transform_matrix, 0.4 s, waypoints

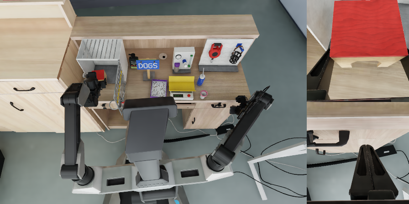R 336 -585 -41, 71 -7 -70, -9 -100 0, 0. L 565 294 79, 90 4 -43, 4 -100 0, 80. Camera -109 -16 997, 46 -3 -89, -10 -100 -2
right matrix: 0.699 -0.094 0.709 0.336 -0.066 -0.996 -0.067 -0.585 0.713 0.000 -0.702 -0.041; gripper: 0.000
left matrix: 0.428 0.043 0.903 0.565 0.014 -0.999 0.041 0.294 0.903 -0.005 -0.429 0.079; gripper: 0.080

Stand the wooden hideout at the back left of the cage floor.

right matrix: 0.698 -0.094 0.710 0.336 -0.066 -0.996 -0.067 -0.585 0.713 0.000 -0.701 -0.041
left matrix: 0.419 0.044 0.907 0.623 0.015 -0.999 0.042 0.294 0.908 -0.004 -0.419 0.074; gripper: 0.039
